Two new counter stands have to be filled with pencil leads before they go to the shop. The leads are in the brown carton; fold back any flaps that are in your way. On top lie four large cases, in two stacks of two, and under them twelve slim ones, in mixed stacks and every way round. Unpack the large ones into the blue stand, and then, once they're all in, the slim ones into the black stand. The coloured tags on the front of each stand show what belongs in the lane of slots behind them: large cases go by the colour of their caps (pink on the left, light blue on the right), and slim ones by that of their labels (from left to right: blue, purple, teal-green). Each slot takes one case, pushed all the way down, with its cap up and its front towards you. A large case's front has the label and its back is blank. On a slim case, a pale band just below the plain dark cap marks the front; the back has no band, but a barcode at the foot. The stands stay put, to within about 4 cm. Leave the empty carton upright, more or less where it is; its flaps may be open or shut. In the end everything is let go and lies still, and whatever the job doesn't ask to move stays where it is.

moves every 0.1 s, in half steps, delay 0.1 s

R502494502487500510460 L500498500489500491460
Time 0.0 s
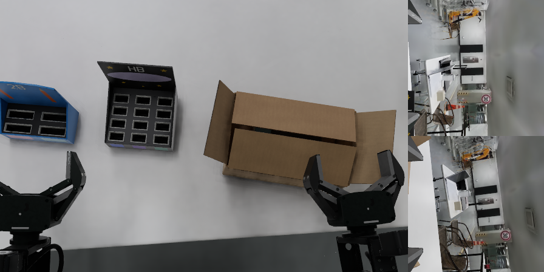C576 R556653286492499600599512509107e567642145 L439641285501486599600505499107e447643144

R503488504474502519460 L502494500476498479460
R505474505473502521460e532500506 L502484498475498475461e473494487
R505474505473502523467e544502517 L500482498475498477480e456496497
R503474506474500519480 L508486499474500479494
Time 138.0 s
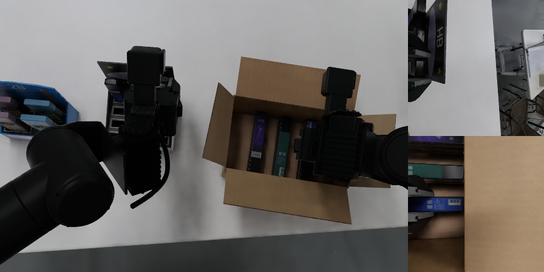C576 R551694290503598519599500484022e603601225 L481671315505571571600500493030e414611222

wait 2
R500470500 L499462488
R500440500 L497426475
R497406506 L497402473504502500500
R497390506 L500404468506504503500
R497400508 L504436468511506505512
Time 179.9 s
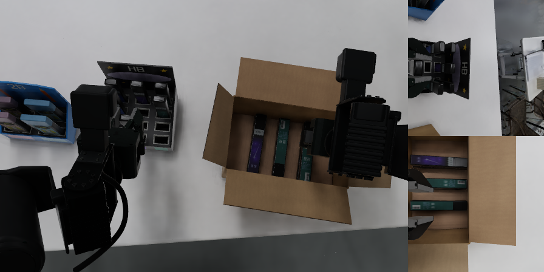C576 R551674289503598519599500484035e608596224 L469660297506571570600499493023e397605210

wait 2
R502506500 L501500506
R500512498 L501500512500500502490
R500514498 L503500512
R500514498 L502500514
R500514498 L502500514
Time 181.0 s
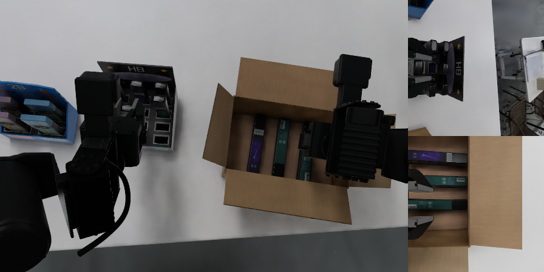C576 R551679289503598519599500484035e608598224 L469660302505571570600500493023e399605213

R500514498 L500498514
R500514498 L502498514
R500514498 L503498512
R500514498 L503500512
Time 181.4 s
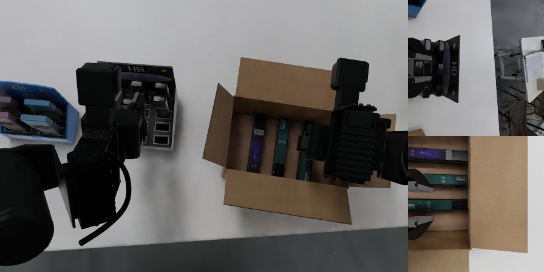C576 R551682289503598519599500484035e607599224 L470660305505571570600500493023e400605214

R500514498 L502500514
R500514498 L502498514
R500514498 L502500514
R500514498 L500502514
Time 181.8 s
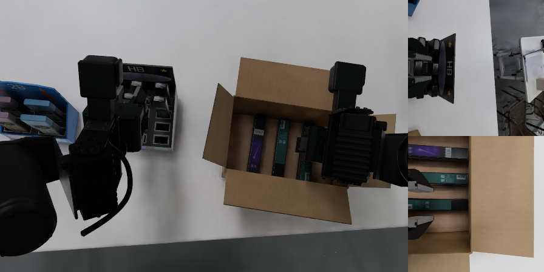C576 R551685288503598519599500485035e606600224 L470661307505571570600500493023e402605216

R500514498 L501504512
R500514498 L501506508
R500514498 L503508506
R500514498 L502510504
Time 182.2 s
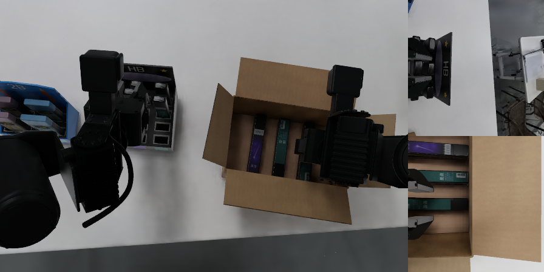C576 R551687288503598519599500484035e606601224 L470662309505571570600500493023e403605216

R500514498 L502512502
R500516498 L502514500
R498514498 L502512500
R498514498 L500514500
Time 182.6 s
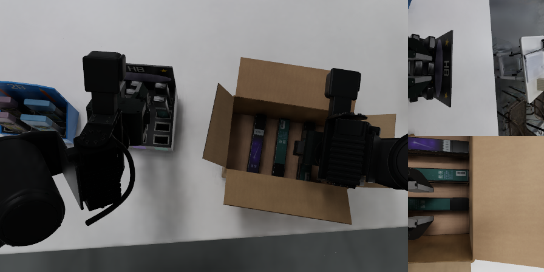C576 R551690288503598519599500484035e605602224 L470665310505571570600500493023e403606217

R500514498 L502514500
R500514498 L502514498
R500514498 L502514498
R500514500 L500514498
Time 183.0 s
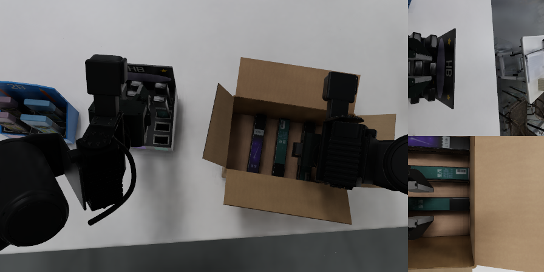C576 R551693288503598519599500485035e604603224 L470667310505571571600500493023e404607216

R500514500 L502514498
R500514498 L502514500
R500514498 L502514500
R500514498 L500514500
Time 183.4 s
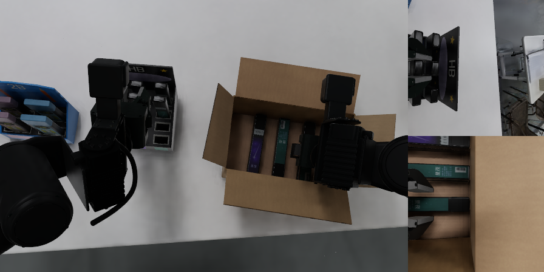C576 R551696288503598519599500484035e603604224 L470670310505571570600500493023e405608216

R500508500500500500475 L502508500500500500514
R500504498500500500475 L502502498500500500508
R500500500500500500484 L502498498500500500505
R498500500498500500488
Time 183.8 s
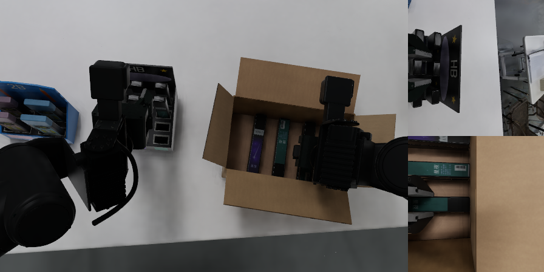C576 R552697288503598519599500484023e603604224 L470671310505571570600500493031e405609216

R498500498498500500488
R500500500500500500488 L500500500
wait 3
R500468500 L499468490
R500438500 L498438480
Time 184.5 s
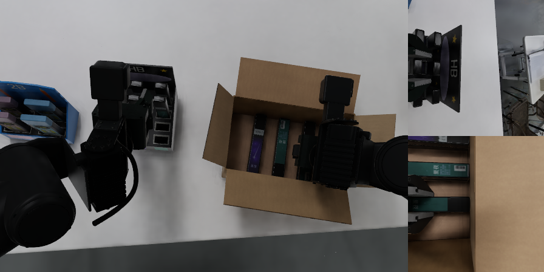C576 R552695287504598518599499484023e604603224 L470670308505572570600500493030e404607216

R497404510 L499412478
R497390508 L499410474502502498500
R497398510 L502432480501508494512
R499412510 L503454488501510490512
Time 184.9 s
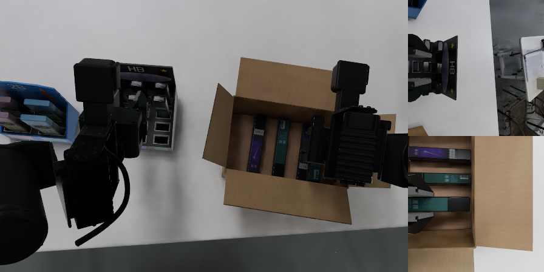C576 R551676287504598518599499484023e608597223 L470654303508571570600498490034e398603214

R499420508 L501466488499510490508
R499448508 L501476492499506494500
R493448505503496504490 L503480494499510490500
R490434499501494506490 L507482489498518484500
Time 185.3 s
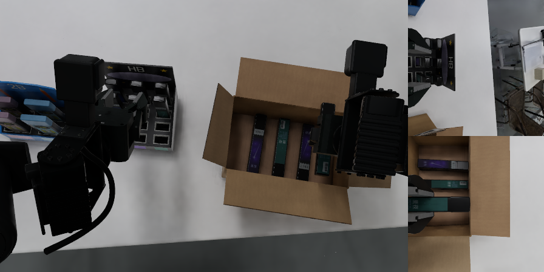C576 R551665287502598518599500485023e611592223 L472650300519572567598490483041e394599211

R491438505503496504490 L499482494500514486500
R478456499505488513490 L503480490498516484500
R463466488505480523490 L508478485496522479500
R459468487507478527490 L504474486496522479500
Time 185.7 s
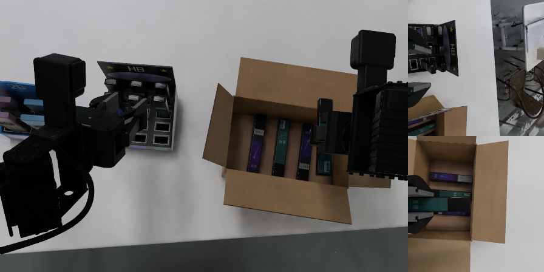C576 R546656286491598520599511494022e613590222 L473646297538569561592477469041e390595207

R457472485507476527490 L504474486496522479500
R456476483505476527490 L503474488496522479500
R456476483505476527490 L501474488496522479500
R457476485507476527490 L501474490497522477500
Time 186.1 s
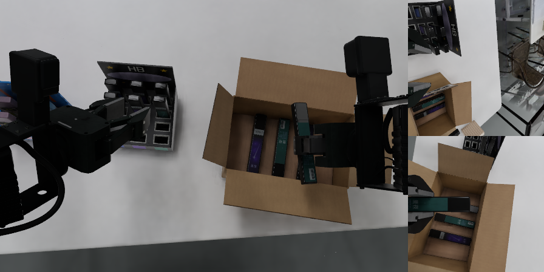C576 R536651282467592519594531513022e616589219 L476641293559563550580461454041e387592204

R458476483507476529490 L501476490497522477500
R458476483505476529490 L501478490496522479500
R458476483505476527490 L501478488496522479500
R457476485505476527490 L501476488496522479500
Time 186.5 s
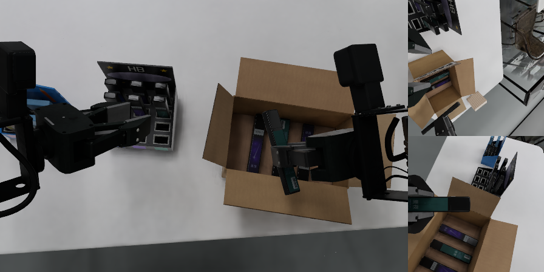C576 R527646278445582515582549531022e617590218 L478637289577553535562447443041e386591204

R456476485505476527490 L501476488496524479500
R456476485505476527490 L503476490497524477500
R456476483505476527490 L505478489497522477500
R456476483505476527490 L506480487496522479500
